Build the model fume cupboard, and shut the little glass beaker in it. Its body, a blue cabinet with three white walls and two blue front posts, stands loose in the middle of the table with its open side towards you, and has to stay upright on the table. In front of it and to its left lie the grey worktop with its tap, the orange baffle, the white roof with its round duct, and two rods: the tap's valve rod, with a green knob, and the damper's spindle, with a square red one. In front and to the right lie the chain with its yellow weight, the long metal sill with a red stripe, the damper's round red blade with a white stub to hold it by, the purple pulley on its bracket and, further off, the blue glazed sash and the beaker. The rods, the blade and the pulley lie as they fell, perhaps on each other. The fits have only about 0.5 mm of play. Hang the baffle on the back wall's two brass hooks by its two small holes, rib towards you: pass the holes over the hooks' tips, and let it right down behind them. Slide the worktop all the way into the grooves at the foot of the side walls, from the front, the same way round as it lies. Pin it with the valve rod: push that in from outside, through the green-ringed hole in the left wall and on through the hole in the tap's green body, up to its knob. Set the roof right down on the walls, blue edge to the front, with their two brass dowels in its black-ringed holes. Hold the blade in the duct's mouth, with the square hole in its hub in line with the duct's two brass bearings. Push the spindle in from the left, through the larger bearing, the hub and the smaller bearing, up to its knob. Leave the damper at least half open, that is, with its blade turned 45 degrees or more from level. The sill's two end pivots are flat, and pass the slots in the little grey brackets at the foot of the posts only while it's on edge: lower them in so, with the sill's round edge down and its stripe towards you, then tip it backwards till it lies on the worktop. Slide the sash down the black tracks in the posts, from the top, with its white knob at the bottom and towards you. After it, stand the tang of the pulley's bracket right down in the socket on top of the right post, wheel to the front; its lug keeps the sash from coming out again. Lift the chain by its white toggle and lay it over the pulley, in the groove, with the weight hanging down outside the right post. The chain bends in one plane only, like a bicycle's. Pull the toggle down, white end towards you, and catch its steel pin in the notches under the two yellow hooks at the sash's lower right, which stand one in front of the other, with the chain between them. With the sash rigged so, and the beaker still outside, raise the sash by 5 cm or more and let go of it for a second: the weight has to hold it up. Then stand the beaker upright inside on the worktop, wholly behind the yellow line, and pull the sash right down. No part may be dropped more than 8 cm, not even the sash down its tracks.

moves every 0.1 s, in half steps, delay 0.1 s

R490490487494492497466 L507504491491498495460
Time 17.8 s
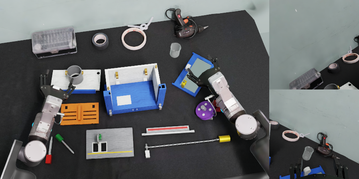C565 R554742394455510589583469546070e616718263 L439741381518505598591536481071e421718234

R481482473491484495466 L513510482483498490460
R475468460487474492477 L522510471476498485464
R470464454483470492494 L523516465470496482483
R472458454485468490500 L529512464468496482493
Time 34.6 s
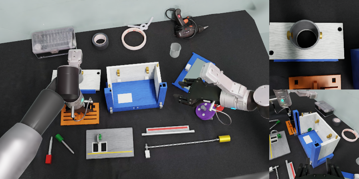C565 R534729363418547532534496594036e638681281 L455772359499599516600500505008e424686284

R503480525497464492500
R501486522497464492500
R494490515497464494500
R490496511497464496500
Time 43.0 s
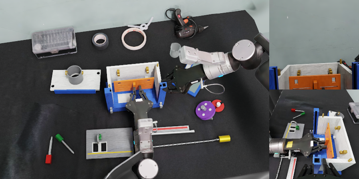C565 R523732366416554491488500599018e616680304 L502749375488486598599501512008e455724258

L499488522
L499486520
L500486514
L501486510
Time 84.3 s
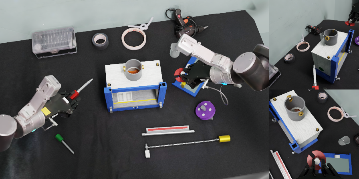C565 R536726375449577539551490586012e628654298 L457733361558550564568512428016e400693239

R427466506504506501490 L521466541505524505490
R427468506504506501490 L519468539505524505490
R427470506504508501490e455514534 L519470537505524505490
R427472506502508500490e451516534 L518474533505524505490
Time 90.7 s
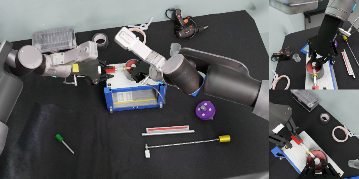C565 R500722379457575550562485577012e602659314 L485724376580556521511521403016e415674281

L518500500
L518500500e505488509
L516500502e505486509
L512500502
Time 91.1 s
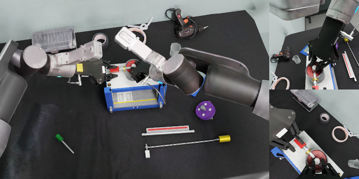C565 R500722379457575550562485577012e602659314 L488724377580555522512521403016e416673282

L510500501
L510500501
L512500500
L512500500
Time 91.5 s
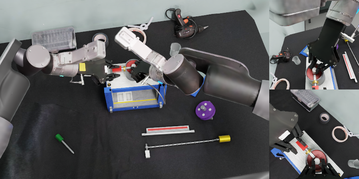C565 R500722379457575550562485577012e602659314 L490724377580556521511521403016e416672283

L512500502
L508500501
L506500501
hold
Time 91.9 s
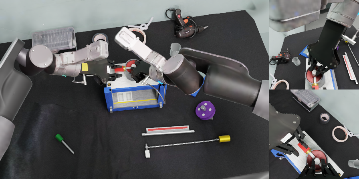C565 R500722379457575550562485577012e602659314 L491724377580556521511521403016e417672283

hold
R500500500500500502514
R500500500500500502508
R502500500500500500506
hold
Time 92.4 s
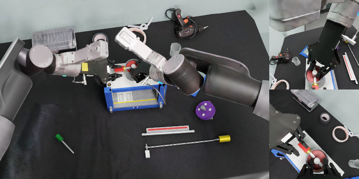C565 R500722379456575550562485577020e603659314 L492724377580556521511521403016e417672283

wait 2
R507486493
R514474484
R524458475 L500500500510502501490
R531448468 L500500500520502503490
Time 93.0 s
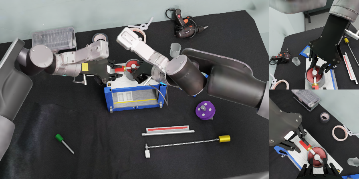C565 R502719376456575550562485577020e605658313 L492724377580556522511522403016e416673283

R547450482 L499500496522500503490
R561460496 L497502494522500503490
R554476505 L497502494518500502490
R551484511 L497504494514500502490
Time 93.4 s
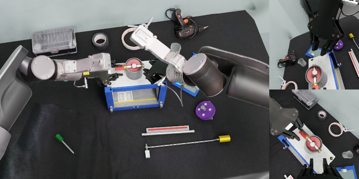C565 R511711373456575550562485577020e614655308 L492723378579553530510537408016e412673279

R549490513 L497504496516500502490
R552492517 L497504496514500500490
R541496512 L497506494510502499490
R533496508 L497506496510502501490
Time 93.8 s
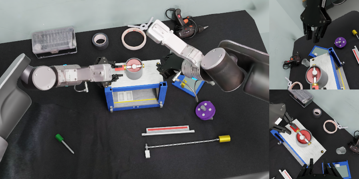C565 R520709375456575550562485577020e620654304 L492723378579550536510547412016e410674276

R527498508 L499504496510500501490
R521498507 L499504496510500501490
R519500507 L497504496508500501490
R517498506 L497504496506500501490
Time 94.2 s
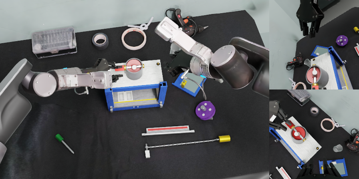C565 R525708376456575550562485577020e623653302 L492724378578548540509554416016e408675274

R517498506 L497504496506500501490
R515498506 L499504496
R510500503 L499504496514500502490
R506502501 L496504497526500503490
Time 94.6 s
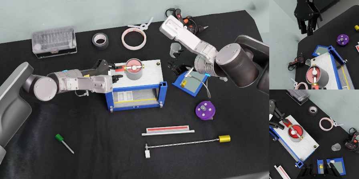C565 R527708377456575550562485577020e625653301 L492724378578546543509559419016e407676272

L497506492528500504490
L499508492526500503490
L499508492524502501490
L497508492522502501490
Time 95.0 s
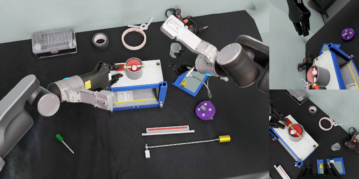C565 R528708377456575550562485577020e625653301 L492723378576540551508573432016e405677269

L497508494512500502490
Re498490500 L499506494
Re498490500 L498502498
L496502497
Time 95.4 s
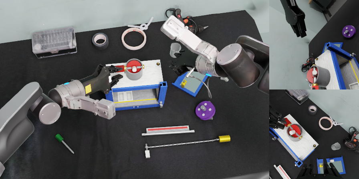C565 R528708377456575550562485577020e625652301 L492724377576535554507579439016e404679267

L496502497
L496502497
hold
hold
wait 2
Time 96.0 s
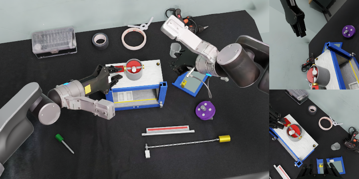C565 R528708377456575550562485577020e625652301 L492724377576535554507579439016e404679267

hold
L502502500
L504500501
L504500501
L504500503
L504500503
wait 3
R500516484503504506516 L502500500500500500514
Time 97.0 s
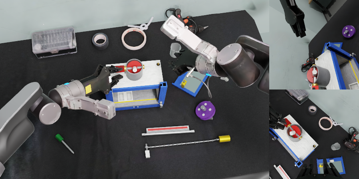C565 R528708377456575550562485577020e625652300 L492724377576535554507579439016e404679267

R502534468507510511516 L502498500500500500511
R509556451506512513511 L497490490500500500509
R509560445508514515500 L495484477
R509562445506514513500 L489480474
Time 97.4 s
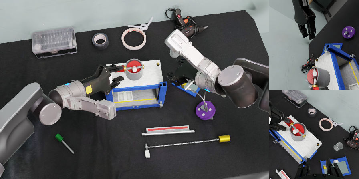C565 R528713372454567558569486571035e629657297 L492723376577535554507579439025e404678266

R507564446506514513500 L472478468500500502500
R503564450508516513500 L457478462497502506500
R503568448505516511500 L447478461497502506500
R498570451505520511500 L445488462494506513500
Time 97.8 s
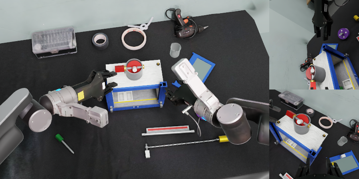C565 R528724363455558568578489562036e633664293 L487720369576538553504578438025e399675260

R494572455507522511500 L439504461489510521500
R490564456503516508500e479560507 L449504473491508519500
R490558466503518508500e473562508 L447512475489508519500
R491550481507522509500 L442524468487510520500
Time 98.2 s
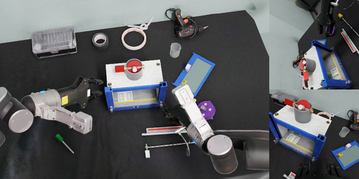C565 R528735356460552576585491551036e630673294 L478720362574548546493574434025e396671254

R489550480503518506500 L441520476489508519500
R491542489503518506500 L443526476490508517500
R494532499505522507500 L441532476487510518500
R492530499505522505500 L441536476487510518500
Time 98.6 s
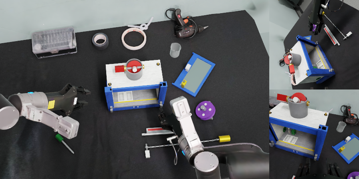C565 R527743354471545584594495535036e622685297 L466726355570563534476565428025e395668252

R492524503505520505500e460558495 L444536478488510517500
R495518509507522507500e463560489 L445542476485512518500
R498518512505524507500 L444544478485510518500
R496520518503518504500 L446544479488510517500e506508513
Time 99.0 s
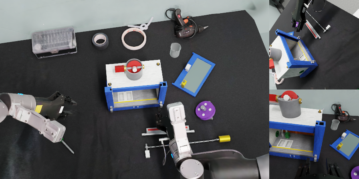C565 R526746355481540590598497522036e615694297 L456733350564573523463555425025e395667253

R494518527504512503500 L447548477485512518500
R498514528504510503500e482536481 L454546480486510516500
R500506516504506501500e496534473 L456548482485510518500
R504510503 L452552479483512522500
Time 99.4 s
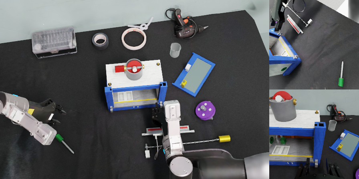C565 R524749360489536592599500512036e608701296 L446743345555583508450541424025e397668258

R504506499 L466538485488510517500
L473536488488510517500
Re507518479 L472540486483510520500e521478541
Re508522473 L479532489488508517500e519472539
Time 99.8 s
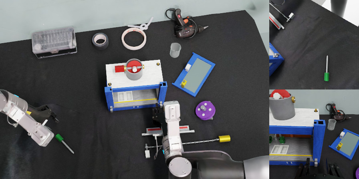C565 R524749360490536593599499511036e608703294 L439752342544590495439525425025e400668263

R506506499 L481526493487510520500
L485526492485510522500
L497522496487508518500
Re504524472 L497518496492504513500e519478527
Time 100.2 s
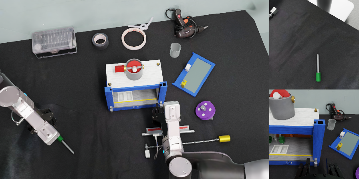C565 R525750360490537593599500511036e609706292 L436758340530594484432509427025e405665272

Re505528466 L497516496495502507500e515472520
R503506496 L493514495497502508500
L494514497497500506500
L499514496497500506500
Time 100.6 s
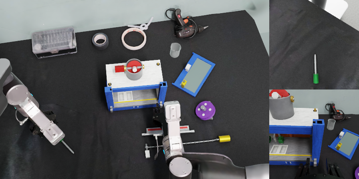C565 R525750360490537593599499511036e610709288 L436761339525595480430503428025e408662276

Re502522472 L499516494497502506500e516480518
Re502522472 L499510494e512480514
R502504498 L492500499
L496498501
